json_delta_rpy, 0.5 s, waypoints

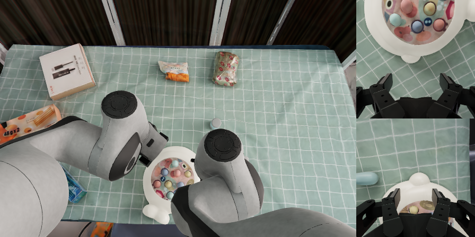R 371 -92 96, 0 0 -100, -99 12 0, 53. L 435 111 108, -1 0 -100, -85 53 1, 78. Camera 225 -17 873, 40 2 -92, 6 -100 0

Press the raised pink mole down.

{"right": {"position": {"x": 7.9, "y": 46.1, "z": 5.3}, "rotation": {"roll": 0.4, "pitch": 0.5, "yaw": 14.2}, "grip": 0.00}, "left": {"position": {"x": -18.0, "y": 62.4, "z": 4.3}, "rotation": {"roll": 0.3, "pitch": -0.5, "yaw": -0.5}, "grip": 1.00}}
